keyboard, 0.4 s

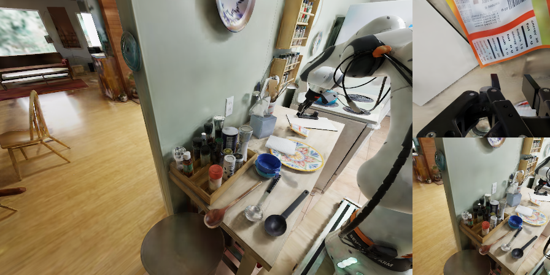R 616 442 925, -13 97 20, -81 1 -58, 32. Camera 568, 0 57 82, 100 0 0

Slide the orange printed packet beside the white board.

> d1 f1
